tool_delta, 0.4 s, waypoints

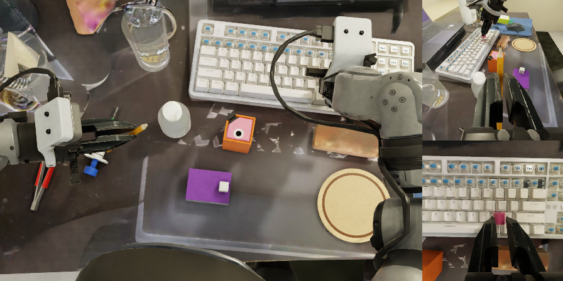R 183 661 250, 5 90 44, 100 -1 -9, 13. L -108 577 146, 94 30 18, 18 1 -98, 7. Camera 729, 0 97 23, 100 0 0

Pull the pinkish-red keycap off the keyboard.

R512495493501504501487 L500500500500500500493
